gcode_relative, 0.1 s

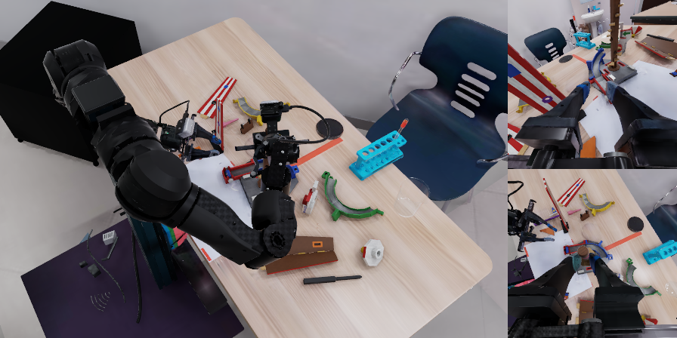R 330 -19 210, 30 63 -72, 90 -44 -1, 13. L 262 109 95, 75 -63 -20, -66 -72 -20, 26. Camera -98 -572 1094, 33 47 -82, 83 -56 1

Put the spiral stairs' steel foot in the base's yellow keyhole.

T1 G91 G1 X-0.1 Y0.1 Z0.0 A-0.2 B-0.2 C-3.5 S0.0
T2 G91 G1 X0.0 Y0.0 Z0.0 A0.0 B0.0 C0.0 S27.2
